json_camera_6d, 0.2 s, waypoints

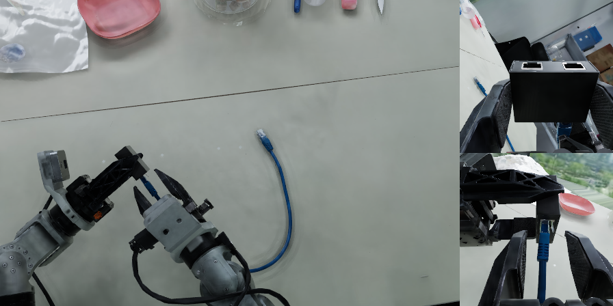R -108 42 671, -60 -68 42, 77 -64 5, 31. L -132 10 682, 75 -66 4, 9 4 -100, 56. Camera 758, 1 -43 -90
{"right": {"position": [-0.108, 0.042, 0.671], "rotation": [-0.235, -0.358, -0.904, 0.767, -0.640, 0.054], "gripper": 0.031}, "left": {"position": [-0.132, 0.010, 0.682], "rotation": [-0.656, -0.750, -0.087, 0.088, 0.039, -0.995], "gripper": 0.056}}

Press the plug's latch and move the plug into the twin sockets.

{"right": {"position": [-0.109, 0.040, 0.669], "rotation": [-0.232, -0.355, -0.906, 0.768, -0.639, 0.053], "gripper": 0.000}, "left": {"position": [-0.132, 0.010, 0.682], "rotation": [-0.656, -0.750, -0.088, 0.088, 0.039, -0.995], "gripper": 0.044}}
